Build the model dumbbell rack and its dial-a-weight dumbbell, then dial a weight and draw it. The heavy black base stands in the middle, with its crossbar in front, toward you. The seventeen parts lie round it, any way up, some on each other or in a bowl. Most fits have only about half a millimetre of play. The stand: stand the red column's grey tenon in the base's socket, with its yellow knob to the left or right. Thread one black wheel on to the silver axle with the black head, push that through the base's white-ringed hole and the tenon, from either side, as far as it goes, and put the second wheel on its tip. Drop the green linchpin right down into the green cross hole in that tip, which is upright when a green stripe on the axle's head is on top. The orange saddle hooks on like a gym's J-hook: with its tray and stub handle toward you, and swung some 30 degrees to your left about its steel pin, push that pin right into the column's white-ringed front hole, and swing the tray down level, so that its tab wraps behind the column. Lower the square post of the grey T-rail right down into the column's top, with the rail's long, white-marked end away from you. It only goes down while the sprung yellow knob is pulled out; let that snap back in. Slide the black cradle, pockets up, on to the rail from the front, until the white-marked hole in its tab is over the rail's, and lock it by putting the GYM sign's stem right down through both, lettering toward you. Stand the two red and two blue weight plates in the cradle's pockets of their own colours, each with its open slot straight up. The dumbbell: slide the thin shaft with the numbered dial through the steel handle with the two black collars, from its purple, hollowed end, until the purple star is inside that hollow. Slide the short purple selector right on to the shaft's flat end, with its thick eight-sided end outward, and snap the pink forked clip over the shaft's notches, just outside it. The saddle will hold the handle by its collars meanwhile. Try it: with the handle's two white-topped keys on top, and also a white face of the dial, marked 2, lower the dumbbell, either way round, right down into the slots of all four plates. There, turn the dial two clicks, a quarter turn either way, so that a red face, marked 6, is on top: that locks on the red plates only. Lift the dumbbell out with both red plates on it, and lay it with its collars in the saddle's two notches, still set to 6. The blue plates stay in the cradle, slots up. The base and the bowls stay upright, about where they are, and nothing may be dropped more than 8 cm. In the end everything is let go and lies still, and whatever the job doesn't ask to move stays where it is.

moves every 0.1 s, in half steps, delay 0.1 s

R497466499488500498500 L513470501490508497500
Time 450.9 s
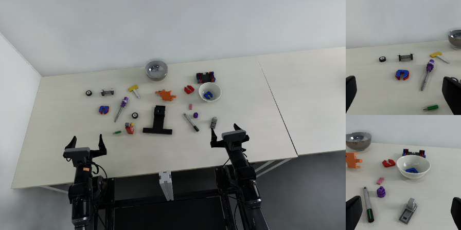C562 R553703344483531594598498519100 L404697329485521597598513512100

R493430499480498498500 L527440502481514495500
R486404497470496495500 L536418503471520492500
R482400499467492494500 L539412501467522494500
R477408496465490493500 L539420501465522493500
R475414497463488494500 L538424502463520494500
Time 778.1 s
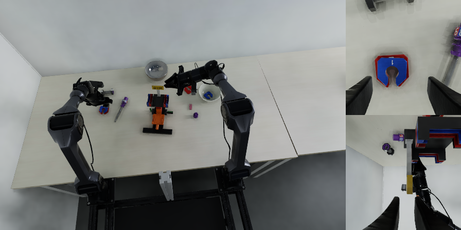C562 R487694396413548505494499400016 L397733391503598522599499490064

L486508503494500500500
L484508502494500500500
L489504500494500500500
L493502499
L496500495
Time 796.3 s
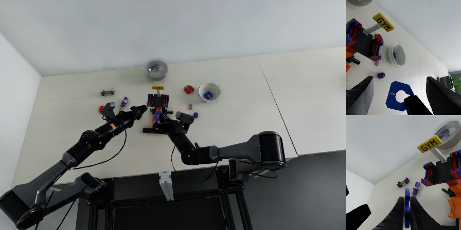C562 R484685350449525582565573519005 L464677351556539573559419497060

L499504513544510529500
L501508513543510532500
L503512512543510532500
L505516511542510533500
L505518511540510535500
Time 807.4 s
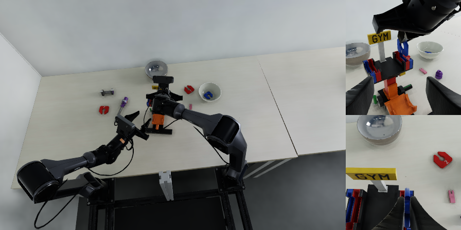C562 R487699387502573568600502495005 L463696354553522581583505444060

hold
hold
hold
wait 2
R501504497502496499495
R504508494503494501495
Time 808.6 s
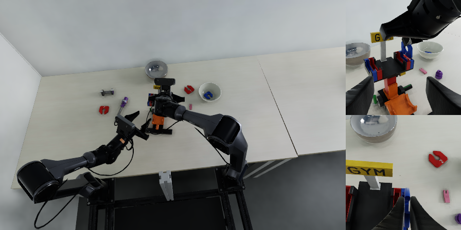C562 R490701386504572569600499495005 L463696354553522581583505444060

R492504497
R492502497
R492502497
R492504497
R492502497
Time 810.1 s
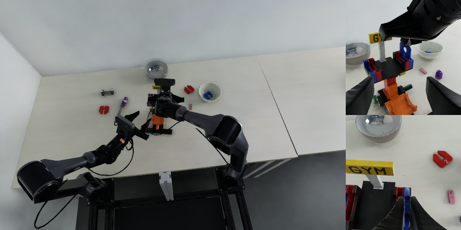C562 R489702386501572569600502497005 L463696354553522581583505444060

R504498500
R504498500
R505498502
R503498503
hold
R501502502
R501504502
R499508503
R498512501
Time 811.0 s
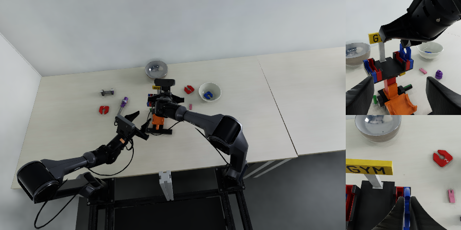C562 R489703386501572569600501497005 L463696354553522581583505444060

R498514501
R500514500
R501508502
R501504502
hold
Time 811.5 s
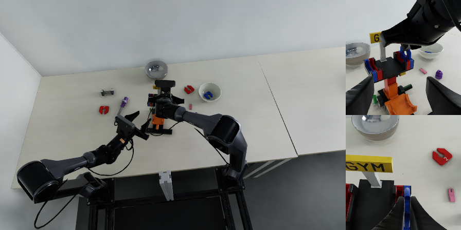C562 R489704386502572569600501495005 L463696354553522581583505444060

hold
hold
hold
hold
hold
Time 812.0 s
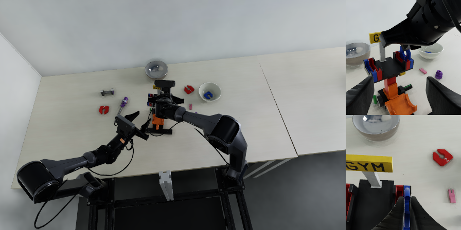C562 R489704386502572569600501496005 L463696354553522581583505444060

hold
R499502498500500500514
R499502498500500500509
R499502498500500500506
R498496501
R497494503
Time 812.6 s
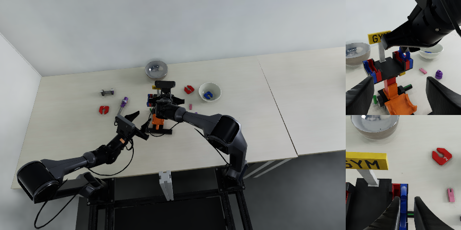C562 R489705386502572569600500496015 L463696354553522581583505444060

R497496503
R496496502
R496496502
R499476492
R501458482
R500446474
R503436471
R522458502493498492500
R542484533484496483500
R548502549481494480500
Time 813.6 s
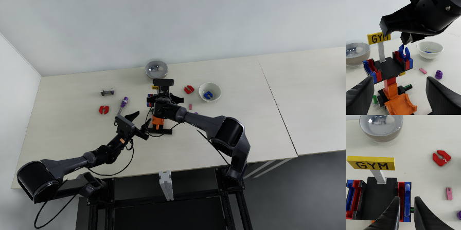C562 R489698384501573568600500499015 L463696354553522581583505444060

R560518556478492479537
R561530555474488478537
R555528549475488482523
R556530546475486482505
R559532545474484485500
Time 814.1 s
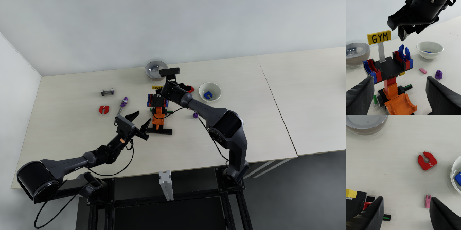C562 R499701395507582557599487506051 L463696354553522581583505444060

R558532541477484486500
R560536540476482488500
R562538540475480491500
R560536536475478493500
R564538534476478495500
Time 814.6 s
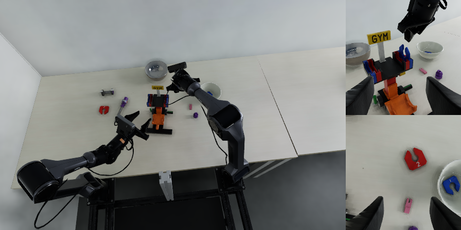C562 R511709405508589544596481521051 L463696354553522581583505444060

R565540532477478496500
R564540530478476498500
R568542528479476502500
R569544526480476504500
R568544524483476505500
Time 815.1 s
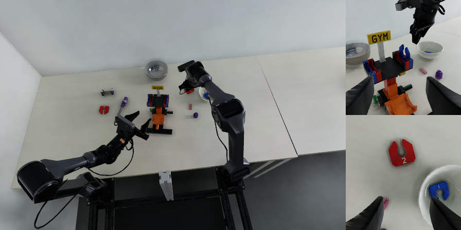C562 R524718412504595531591484538051 L463696354553522581583505444060

R567544522483474507500
R566544518484474509500
R561542516487476510500
R542528509490484508500
R534524503493486509500
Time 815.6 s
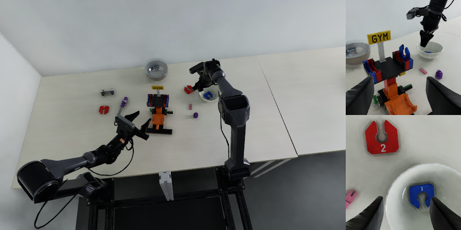C562 R539728416496598520584493554051 L463696354553522581583505444060

R527520502495488509500
R527518502495488509500
R525516503497490508500
R520514502497492508500
R516510502499494507500
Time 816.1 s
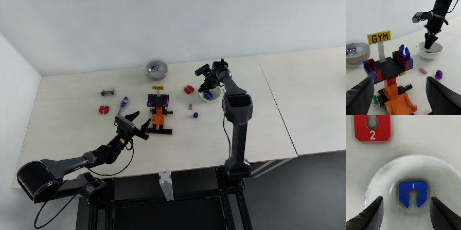C562 R544733416490598516580498560051 L463696354553522581583505444060

R514508503499496507500
R514506503498496505500
R514506503498496505500
R514506503498496505500
R508502499
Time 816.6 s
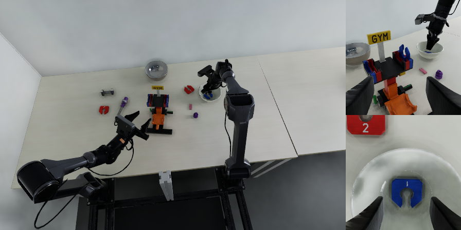C562 R548735417487598515578501563051 L463696354553522581583505444060

hold
R499496498
R499496498
R499496498
hold
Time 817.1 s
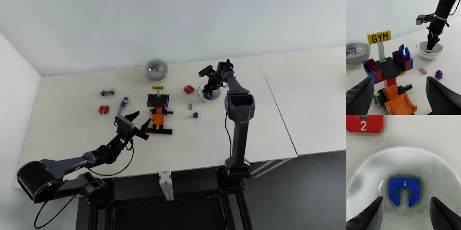C562 R548736417486598514577502564051 L463696354553522581583505444060

hold
hold
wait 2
R496510502
R492522501
R490532502
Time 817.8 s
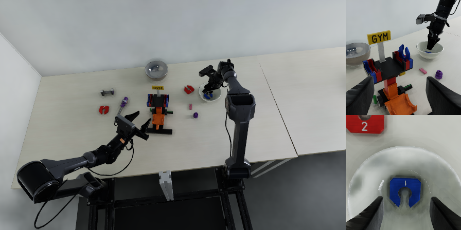C562 R548736417485598514577503563051 L463696354553522581583505444060

R490538502503502501500
R491532499
R491530499
R489528500
R490528502
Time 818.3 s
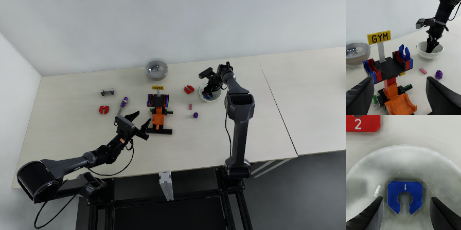C562 R548741417485598515578503562051 L463696354553522581583505444060

R491522499
R491522499
R491522499
R489524500
R488524498
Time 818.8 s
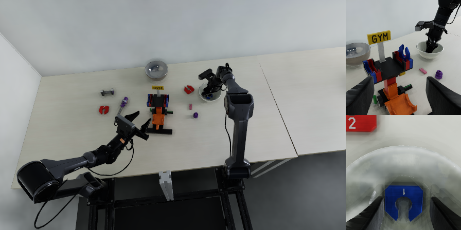C562 R548744418485598515578503562051 L463696354553522581583505444060

R490518497
R492514497
R492510497
R492510497
R492508497
R492508497
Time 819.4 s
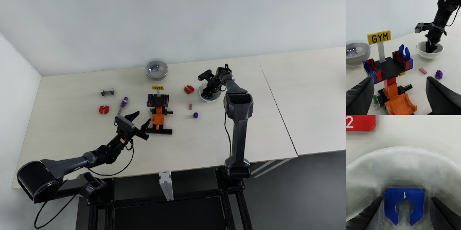C562 R548745418485598515578503562051 L463696354553522581583505444060

R493508499
R496504500
hold
hold
R500500500500500500460
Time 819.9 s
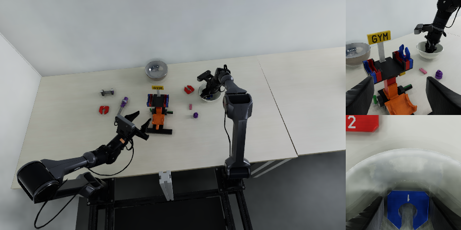C562 R547746418485598515578502563051 L463696354553522581583505444060

R502500499499500498460
R500500500500500500460
R500500500500500500460
R502500499500500500460
hold
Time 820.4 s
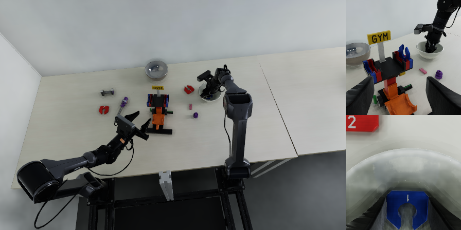C562 R547746418485598515578502563045 L463696354553522581583505444060

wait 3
R501474497 L510476509500494485466
R504448494 L522450517500488470466
R503426492 L525432524502480458480
R503410490 L522424528502476452500
R478414494502512506490 L514434524501476454500
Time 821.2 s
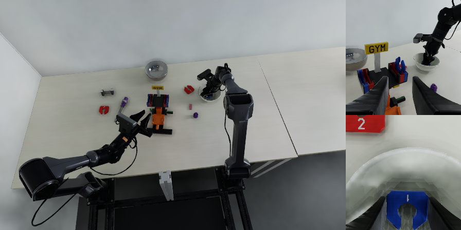C562 R546741416484598514577503563045 L468690356552515584585493448027

R454424497505524511490 L510442520498476458500
R450440499505528513490 L506456515497480467500
R437444494505530517490 L506462510496480465500
R431444489505534522490 L506466508494480464500
R443450493504530520490 L505470507494482470500
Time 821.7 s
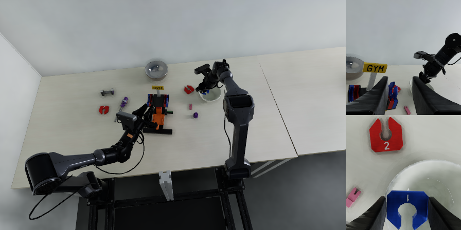C562 R538730415480596517585508551045 L471680358542504591587471461027

R443446493505532522490 L502474504493480468500
R437442489504534524490 L502478499491478467500
R447450492504528520490 L500482500490482471500
R443446489503530523490 L496488502495488483500
R437444485502532525490 L496494502499494492500
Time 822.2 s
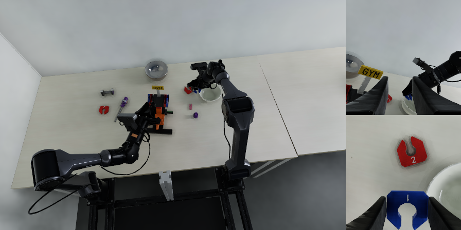C562 R526722412472593523593520532045 L472676358532501595584452473027

R449450486502528521490
R446446483501530523490
R441442479500532526490
R453452485500526522490
R449448482497528525490
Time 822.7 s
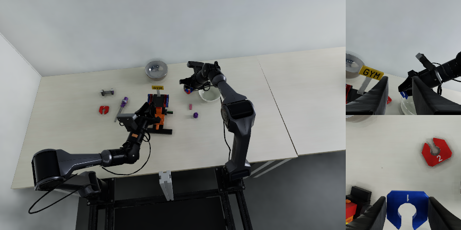C562 R516714407465589528594533513045 L472676359530501595583450474027

R444444475496530528490
R457452481496524523490
R454446478495526526490
R449442471495528530490
R460452477496524523490
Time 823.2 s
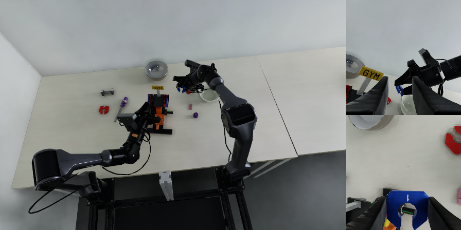C562 R506707402457585531588547495045 L472675359530501595583450475027

R456448473495526526490
R452444468492528529490
R447438459488532535490
R445434456485534538490
R448434452484534539490
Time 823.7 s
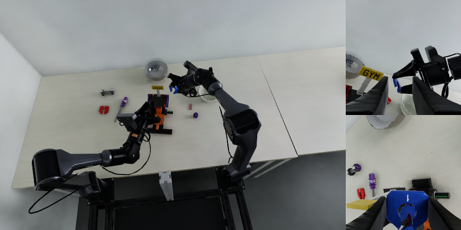C562 R496699395448579534575561474045 L472675359530501595583450475027

R451436453484534539490
R454436452482532540490
R456438451482530540490
R471452466488522529490
R475456471486518525490
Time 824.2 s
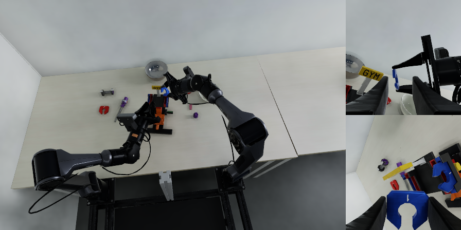C562 R487689384438570537551571451045 L472675359530501595583450475027

R480460472488518524490
R480460472488518524490
R485466478492512518490
R487468484493510516490
R489470485493508514490
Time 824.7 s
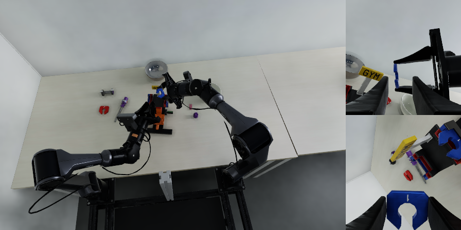C562 R483684378433565537535571440045 L472675359530501595583450475027

R491472484493510514490
R491472484495508513490
R491474484495508513490
R492474486496508512490
R493474488496508512490
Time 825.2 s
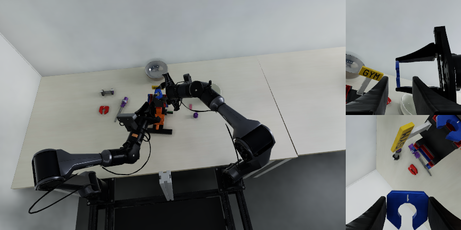C562 R481682376431562537528570434045 L472675359530501595583450475027

R494476492497506510490
R496478495499504507490
R497482499
R500482500
R500482500
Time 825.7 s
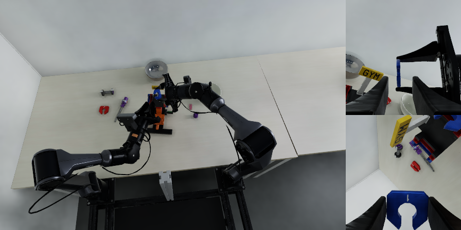C562 R480681374430561537524569431045 L472675359530501595583450475027

R500482500
R500484500
R498488501
R498492501
R499494503
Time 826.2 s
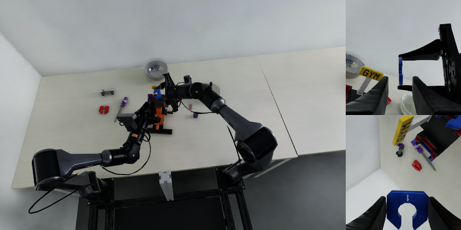C562 R480680374430560538523569432045 L472675359530501595583450475027

R498494501
hold
hold
hold
hold
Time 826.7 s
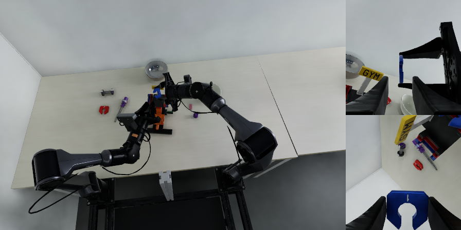C562 R480679374430560538522570432045 L472675359530501595583450475027

hold
L503500512
L507498523499500498500
L512498530498502496500
L516500533
L515502522
L514502518
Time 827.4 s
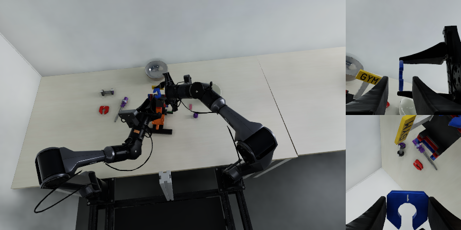C562 R480679374430560538522570432045 L473675363529500596582448475027

L512502519
L512502519
L510504520
L509504518
L509502518
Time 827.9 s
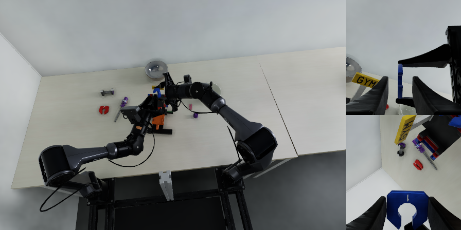C562 R480679374430560538522570432045 L475675367529500596582448475027

L511502515
L508502510
L507504506
L505504502
L503504503
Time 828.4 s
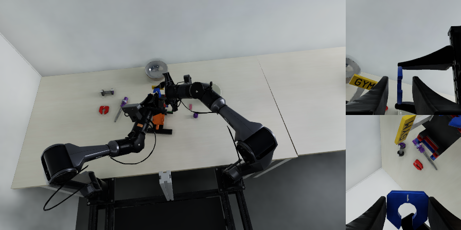C562 R480679374430560538522570432045 L476675369529500596581447475027

L503502503
L503502501
L504502500
hold
hold
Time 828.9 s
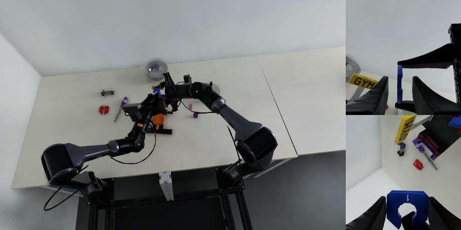C562 R480679374430560538522570432045 L476675369530501595582448474027

hold
L500500500502500499472
L500500500502500499473
L498500501502500499487
hold
